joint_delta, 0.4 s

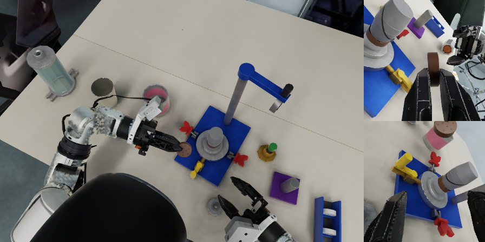R joints -6 -51 12 -10 2 -36 39, 227 -74 99, 33 90 -27, 70 -5 71, 55. L joints -27 33 15 -17 -47 81 -52, 251 71 115, 25 -94 -23, -60 -34 73, 10. Camera 92 -37 697, 34 21 -92, 52 -85 0

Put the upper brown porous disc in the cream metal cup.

R608454395367335567433508 L435710423560461468454492
